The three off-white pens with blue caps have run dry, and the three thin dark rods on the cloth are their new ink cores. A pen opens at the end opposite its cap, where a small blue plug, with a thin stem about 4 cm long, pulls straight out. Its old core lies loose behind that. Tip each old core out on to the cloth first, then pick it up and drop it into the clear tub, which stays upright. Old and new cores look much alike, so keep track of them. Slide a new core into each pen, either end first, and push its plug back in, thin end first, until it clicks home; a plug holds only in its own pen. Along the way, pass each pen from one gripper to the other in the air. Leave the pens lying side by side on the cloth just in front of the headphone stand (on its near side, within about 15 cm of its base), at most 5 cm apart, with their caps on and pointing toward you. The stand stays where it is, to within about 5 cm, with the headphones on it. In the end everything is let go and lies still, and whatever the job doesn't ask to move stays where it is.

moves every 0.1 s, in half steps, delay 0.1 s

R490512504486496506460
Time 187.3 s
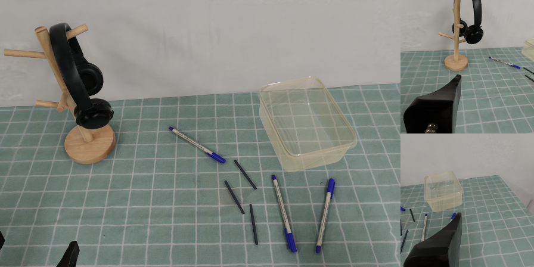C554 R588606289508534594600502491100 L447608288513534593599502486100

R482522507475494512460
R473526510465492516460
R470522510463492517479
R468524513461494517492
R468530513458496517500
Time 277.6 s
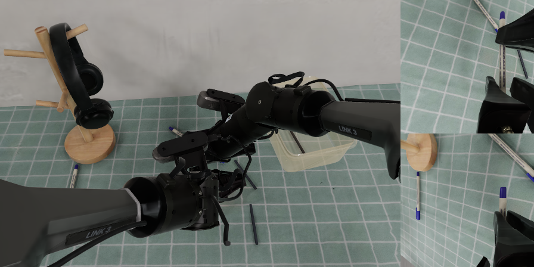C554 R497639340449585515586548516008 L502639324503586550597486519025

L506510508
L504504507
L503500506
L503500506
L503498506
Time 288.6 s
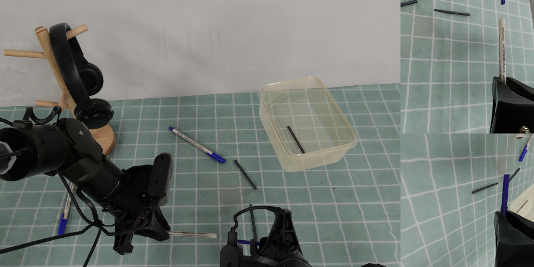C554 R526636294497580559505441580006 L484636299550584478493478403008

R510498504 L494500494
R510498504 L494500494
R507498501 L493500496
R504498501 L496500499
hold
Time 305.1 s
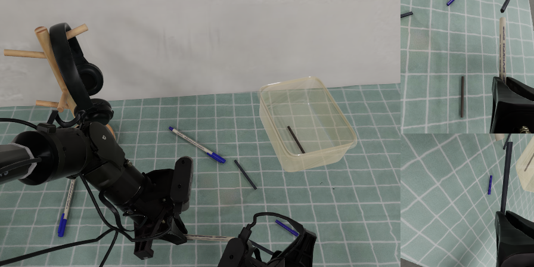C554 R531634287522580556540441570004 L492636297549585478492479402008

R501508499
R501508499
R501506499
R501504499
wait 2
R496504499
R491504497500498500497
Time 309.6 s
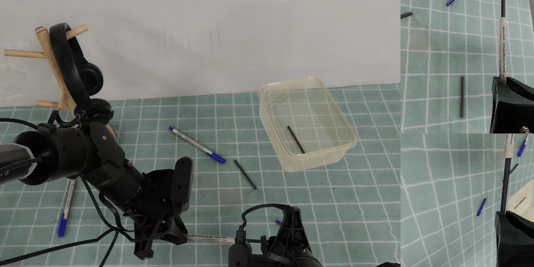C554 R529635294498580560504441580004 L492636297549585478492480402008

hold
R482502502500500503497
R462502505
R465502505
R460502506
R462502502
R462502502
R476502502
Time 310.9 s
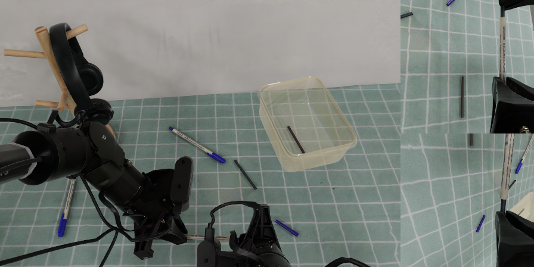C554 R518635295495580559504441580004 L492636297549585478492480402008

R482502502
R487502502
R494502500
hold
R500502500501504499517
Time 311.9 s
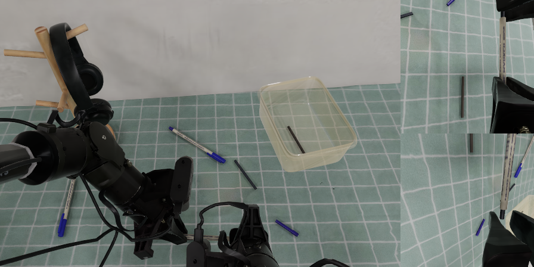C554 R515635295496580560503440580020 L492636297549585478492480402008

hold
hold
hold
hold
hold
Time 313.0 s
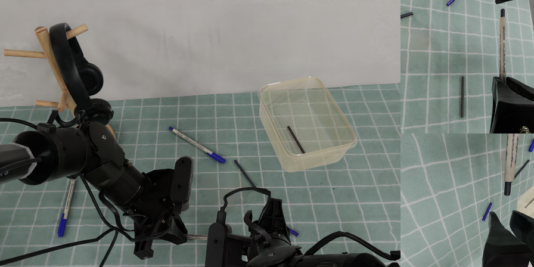C554 R525638297507586551512448585020 L492636297549585478492480402008

R537528514465526513500
R536528515465526516500
R534530517468526519500
R534530517469528520500
R533528518476526521500
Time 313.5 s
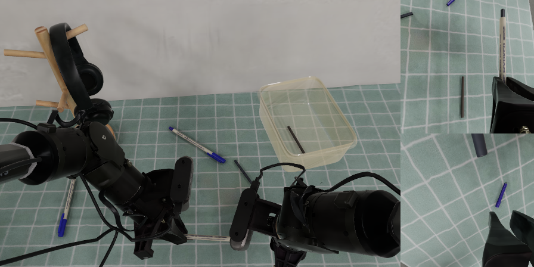C554 R536644300511597523537474589020 L492636297549585478492480402008

R527524518480524520500
R521522515486518517500
R513516510492510511500
R510512510494508511500
R511512508496508510500
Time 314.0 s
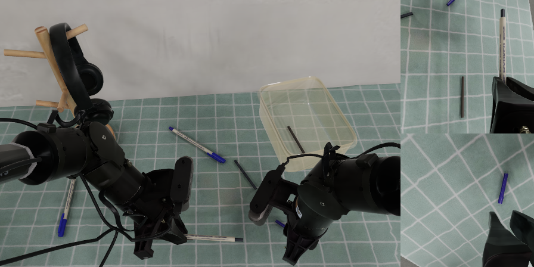C554 R541647303504600509553490584020 L492636297549585478492480402008

R514512508496508510500
R514512508497508509500
R516514507497508509500
R516514507497510509500
R514512506499506507500
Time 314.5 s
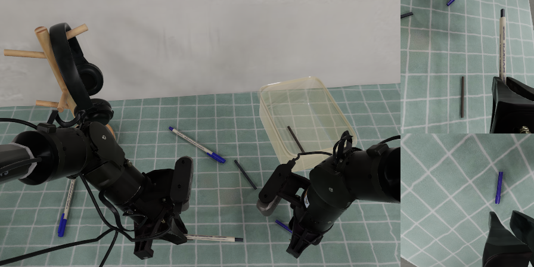C554 R543649304499600506559496580020 L492636297549585478492480402008

R510508504
R507506501
R504504501
R504504501
R504504501
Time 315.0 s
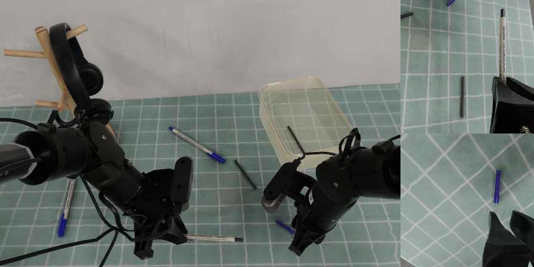C554 R544650305496600504562499578020 L492636297549585478492480402008

R504504501
R504502501
hold
hold
hold
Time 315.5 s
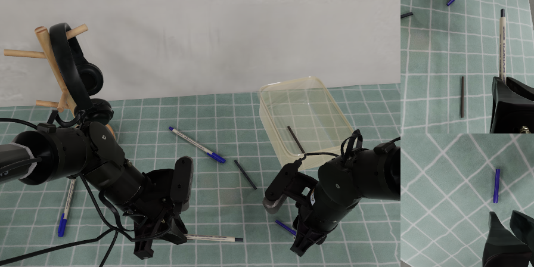C554 R545650305496600505561499579020 L492636297549585478492480402008

hold
R496514504
R493524507
R492528509
R490524510
R487518510501500501500
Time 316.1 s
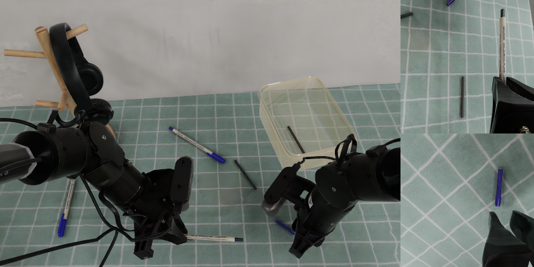C554 R545654305497600504562499579020 L492636297549585478492480402008

R487514510
R487514510
R489514509
R489516509
R489510509
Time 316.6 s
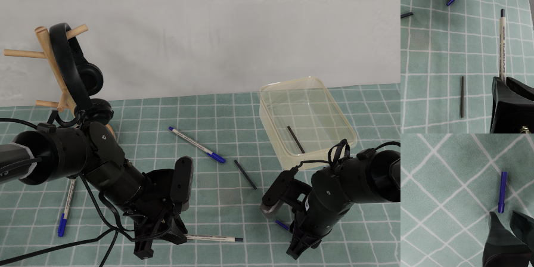C554 R545658306497600504563499578020 L492636297549585478492480402008

R490504507
R490500507
R490500507
R490500507
R490500507
R493500504501500501480
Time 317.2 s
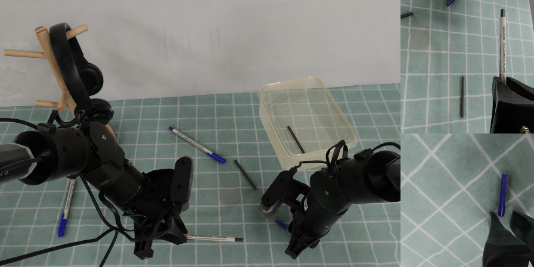C554 R545658306496600504563499578020 L492636297549585478492480402008

R496500501501500501480
R497500500500500500494
R499500499500500500495
R499500499500500500495
R501500499500500500495
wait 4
R499472493503500500495
R496444490508500500495
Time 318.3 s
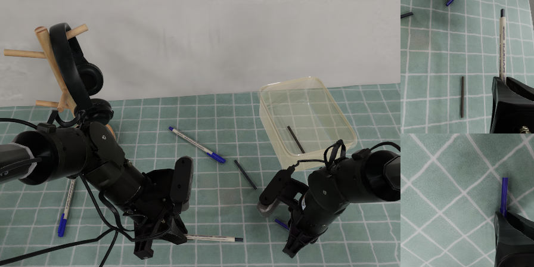C554 R544658307496600505562499578006 L492636297549585478492480402008

R490430476510500487495
R490430465508498474495
R492440456512498465495
R493440465519498463495
R493442476528498466495
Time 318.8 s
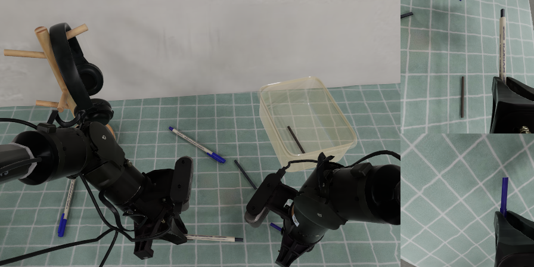C554 R539648301504599511560489580006 L492636297549585478492480402008

R493442482534496469495
R494444486538496473495
R494446489541494476495
R493448493542494480495
R493450493542492483495
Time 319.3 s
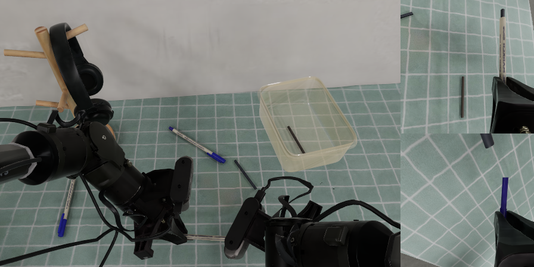C554 R535639293523591533549459577006 L492636297549585478492480402008

R490462499534494488495
R492474503524496493495
R494482506517498494495
R494486509514498494495
R492488509513498496495
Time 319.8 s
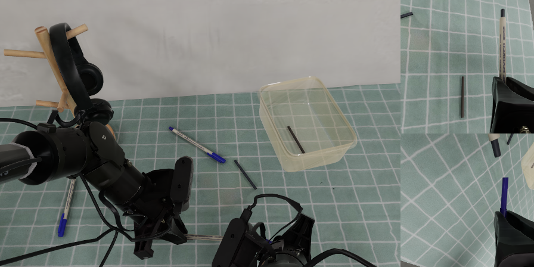C554 R532635291525584549542445573006 L492636297549585478492480402008

R489486509513498498495
R489486509511500497495
R496488510511500497495
R500488511508502497495
R504488513508502497495
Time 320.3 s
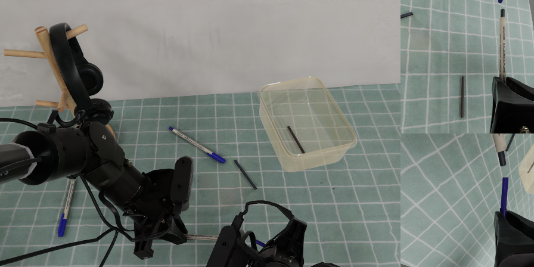C554 R529635290524582552540443572006 L492636297549585478492480402008

R506488511506502497495
R506488511506502497495
R506488511506502497495
R504490510506502497495
R501492507
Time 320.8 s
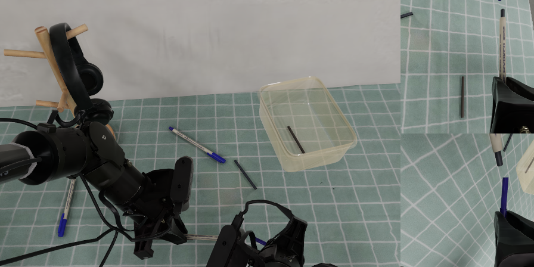C554 R530635291525581553539441571006 L492636297549585478492480402008

R501496504
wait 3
R496502499
R490502496
R487504496500498500495
R486506494
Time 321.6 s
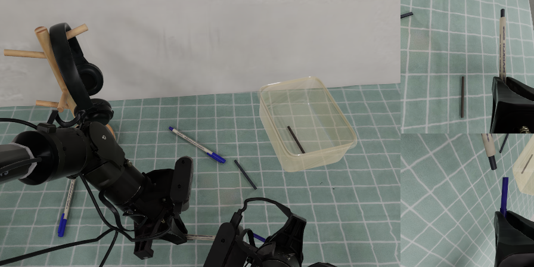C554 R529634292525580555539440569006 L492636297549585478492480402008

R490506496
R493504496
R497502497
R500502497
R500502497
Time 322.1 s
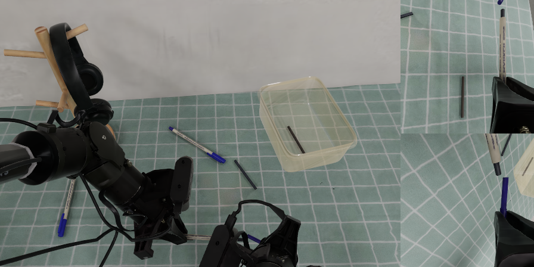C554 R527634291525580555539440570006 L492636297549585478492480402008

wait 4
R496502496499498501495
R490502496
R486502497500496503495
R482502499
R480502500
R477502500499498504495
R483502500
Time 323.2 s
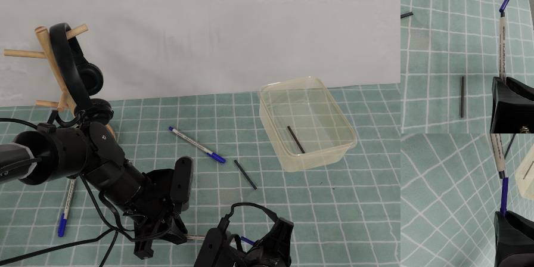C554 R525635291524580555538440570006 L492636297549585478492480402008

R489502500
R490504499
R490504499
R490502499499498501495
R490502499
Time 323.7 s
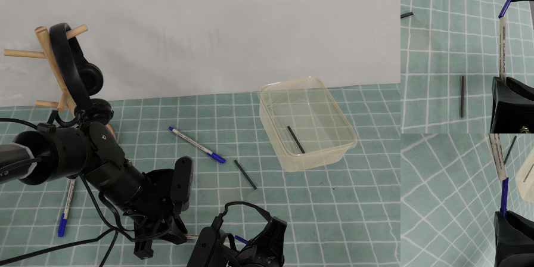C554 R522635291523580556539440570006 L492636297549585478492480402008

R490500496
R490500493
R490500493500494503495
R491500492500494503495
R491500492499494504495
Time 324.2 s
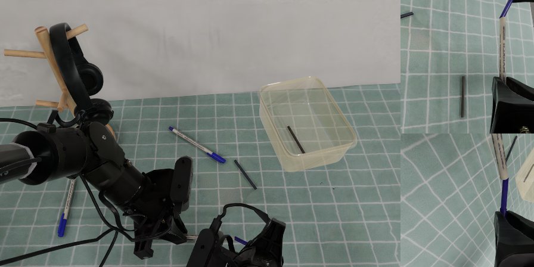C554 R522635291523580556538440570006 L492636297549585479492480402008

R493500493497494503495
R493500493
R493500493
R493500493500498503495
R491500492500502503495
R493500499500488503495
R496502507499476501495
R497502514499464501495
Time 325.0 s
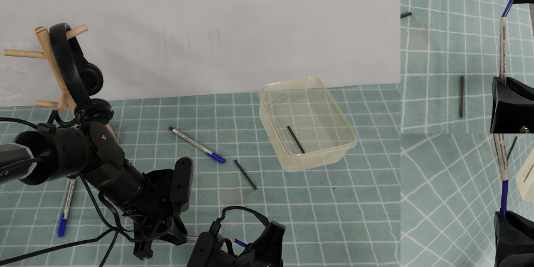C554 R522635290522579557537439570006 L492636297549585478492479403008

R497500517499458501495
R496502518499456501495
R493502518499458501495
R493502513499470501495
R490500510499470501495
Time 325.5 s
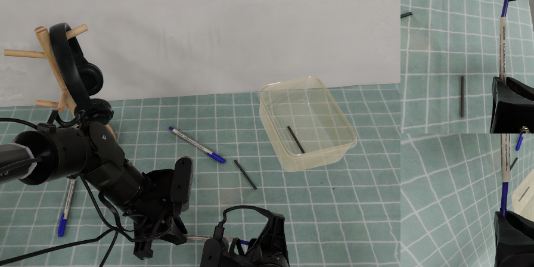C554 R523635293508580560520440577006 L492636297549585478492480402008

R489500511499468501495
R487500510499472501495
R492500506499482501495
R496500501499490501495
R499500501499494501495
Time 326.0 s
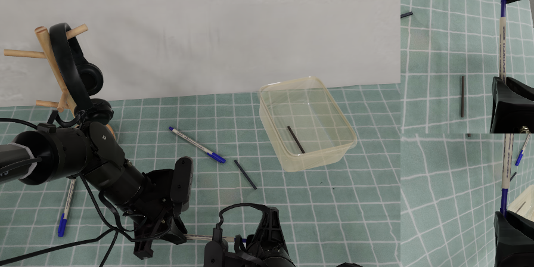C554 R521635295498580560508440580006 L492636297548585478492480402008

hold
hold
hold
hold
hold
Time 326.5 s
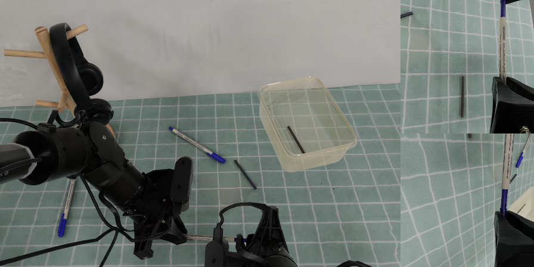C554 R521635295497580560507440580006 L492636297548585478492480402008

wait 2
R490500502
R477502503
R468502505
R462502505
R476502502
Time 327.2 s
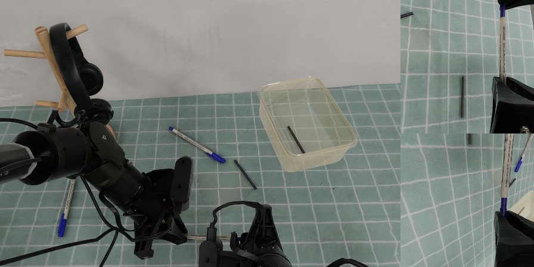C554 R519635295496580560505440580006 L492636297549585478492480402008

R490502502
R494500500500502500514
R493500499500502500511
R494502500500502500507
R494502500
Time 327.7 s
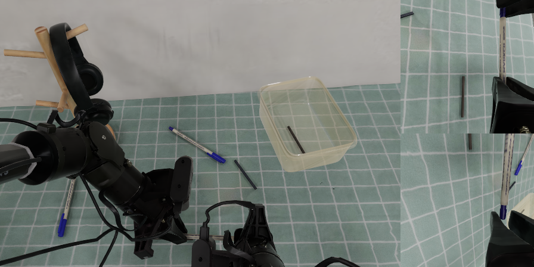C554 R516635295495580560505440580017 L492636298549585479492480402008

hold
hold
R531504502502492510500
R559508505503482523500
R550506504502484521500
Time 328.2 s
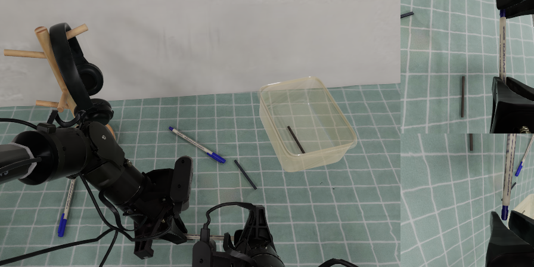C554 R518636295492580560505440580017 L492636298549585479492480402008

R523502500500490514500
R501496499500494506500
hold
hold
R503498497499498501484
